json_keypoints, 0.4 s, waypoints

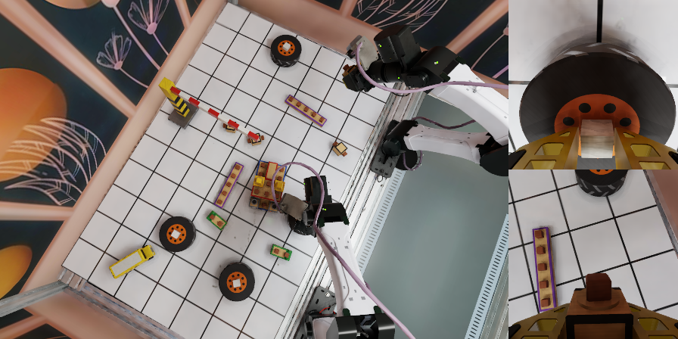R 241 -381 183, 54 -16 -82, -29 -96 0, 31. L 164 39 56, 1 0 -100, 0 -100 0, 20. Camera 302 123 924, 8 -16 -98, -89 -46 0
{"right": {"points": [175.9, -361.1, 281.4, 248.4, -356.4, 182.5, 233.7, -405.0, 182.5]}, "left": {"points": [162.3, 38.9, 175.5, 163.6, 19.4, 55.5, 163.7, 59.2, 55.6]}}

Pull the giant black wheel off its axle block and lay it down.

{"right": {"points": [191.3, -351.1, 289.0, 276.3, -341.6, 202.6, 264.7, -377.3, 195.7]}, "left": {"points": [162.5, 39.7, 175.6, 163.8, 14.5, 55.4, 163.6, 66.9, 55.8]}}
